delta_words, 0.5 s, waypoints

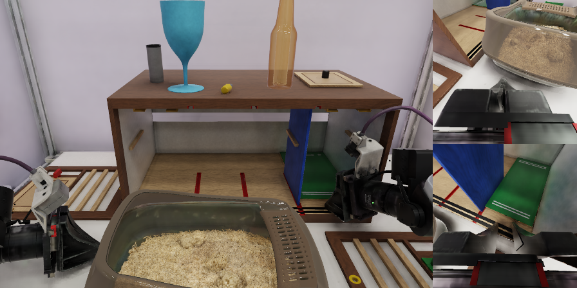R 269 383 556, -38 33 87, 91 -3 41, 34. L -216 400 427, 90 17 40, 40 0 -92, 0. Camera 425, 0 40 92, 100 0 0

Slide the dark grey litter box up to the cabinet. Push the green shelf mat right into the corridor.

R left 6 up 31 near 76 tipnear 1 ccw 13 tipleft 3 close 33 L down 1 near 1 tipaway 0
